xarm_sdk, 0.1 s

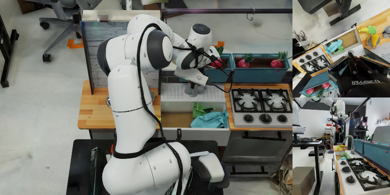R 569 -174 216, 2 -1 -100, 39 92 0, 0. Camera -485 -23 1508, 60 3 -80, 5 -100 0
arm.set_servo_cartesian([569.4, -173.8, 216.5, -179.9, 1.5, 157.0])
arm.set_gripper_position(1)

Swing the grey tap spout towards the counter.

arm.set_servo_cartesian([598.4, -207.6, 205.1, -180.1, 0.0, 158.0])
arm.set_gripper_position(3)
